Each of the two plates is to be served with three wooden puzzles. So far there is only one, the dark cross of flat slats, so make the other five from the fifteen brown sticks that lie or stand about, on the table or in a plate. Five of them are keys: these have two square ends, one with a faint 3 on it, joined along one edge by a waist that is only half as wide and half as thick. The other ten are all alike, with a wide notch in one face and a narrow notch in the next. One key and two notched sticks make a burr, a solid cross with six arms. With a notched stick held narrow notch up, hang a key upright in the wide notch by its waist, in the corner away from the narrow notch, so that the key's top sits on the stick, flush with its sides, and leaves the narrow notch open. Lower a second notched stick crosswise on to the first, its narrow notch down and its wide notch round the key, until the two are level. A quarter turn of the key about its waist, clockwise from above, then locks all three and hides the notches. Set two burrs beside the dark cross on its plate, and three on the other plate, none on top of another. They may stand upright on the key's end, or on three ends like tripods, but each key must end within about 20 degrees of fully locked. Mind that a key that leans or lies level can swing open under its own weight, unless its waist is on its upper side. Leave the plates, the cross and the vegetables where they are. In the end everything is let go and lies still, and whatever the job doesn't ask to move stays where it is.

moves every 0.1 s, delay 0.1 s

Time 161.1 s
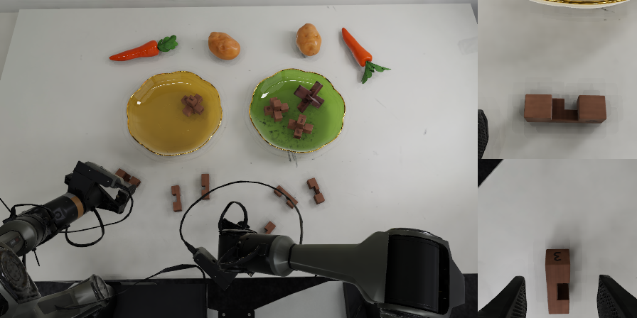C568 R512702280516597519424500565042 L432703318534571562588500452088

L502507503500501500490
L504515506500501500490
R502508502500500500492 L506518510500502500495
R504515504499501501492 L506517512501502500500
R505521505499500500495 L506513512502501499500
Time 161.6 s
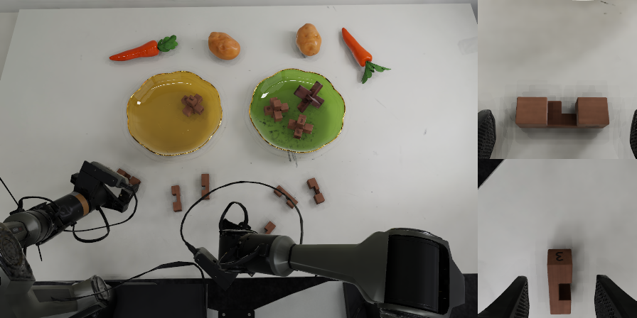C568 R512703280517597519424500565037 L434708320535572560587499450079

R505523506 L505509513504501499500
R504521506 L504504513504501499500
R503518507 L503501512504501499500
R502513507 L502497510504500499500
R502510507502501500500 L501495508504500499500
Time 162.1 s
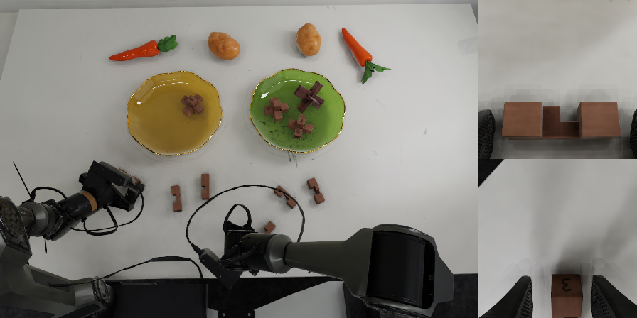C568 R514711281516597517423501564035 L435713322535572560586499450079

R502506506 L501495507504501499472
R502503505 L502495506503501499472
R501502504 L501495506503501499485
R501502504 L500495505502500499491
R502501503 L500496504502500500491
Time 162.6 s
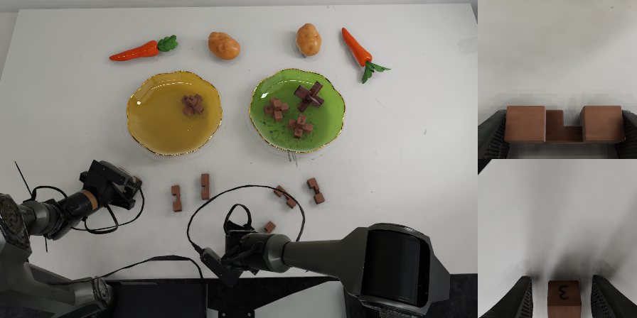C568 R514713281516597518424501564035 L435712323536570561586500449061

R501501503 L500498502501500500491
R501501503500501500474
R501501502500501500474
R501500501500500500487
R500500500500500500492
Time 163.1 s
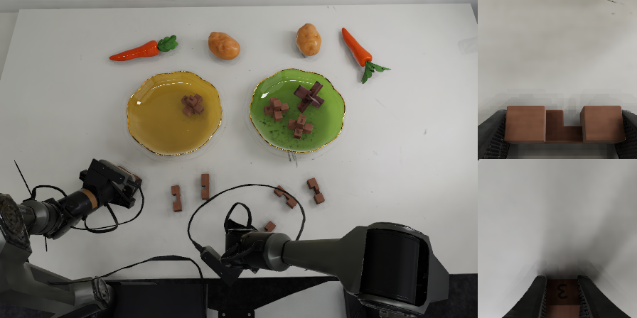C568 R514713282516597519424500565017 L435712324536570562586500449061

R500500500500500500492
R500500500500500500492
R499486499499501501490
R499472498498502502490
R496459506492514508490
R494451513488525515490
R491451521485532520490
